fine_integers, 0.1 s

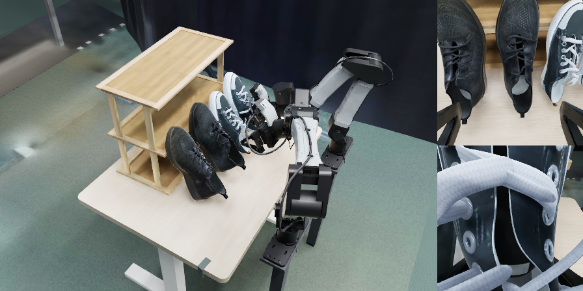R 357 -144 130, 94 11 -32, 12 -99 2, 63. L 207 93 248, 84 1 -54, 0 -100 -1, 96. Camera -190 950 1048, 38 -63 -67, -85 -52 0
35702,-14395,12989,-25043,-1704,-18016,6321,20720,9314,24843,-27451,105,-15028,9648

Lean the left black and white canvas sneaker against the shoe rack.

35340,-15268,10281,-25878,-1090,-17697,2269,20732,9314,24847,-27444,101,-15027,9658
